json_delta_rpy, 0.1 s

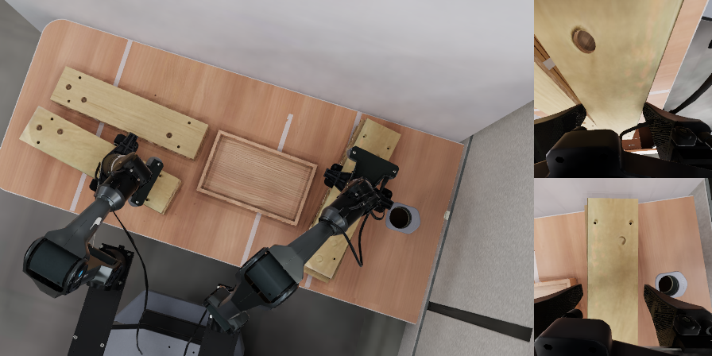R 368 -342 86, 26 -4 -96, -14 -99 1, 99. L 222 223 82, 5 49 -87, -99 13 2, 91. Camera 137 -197 1521, 12 4 -99, 33 -94 0

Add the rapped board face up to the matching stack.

{"right": {"position": {"x": 0.7, "y": 0.0, "z": 0.3}, "grip": 1.00}, "left": {"position": {"x": 0.2, "y": -0.5, "z": -0.3}, "grip": 0.51}}
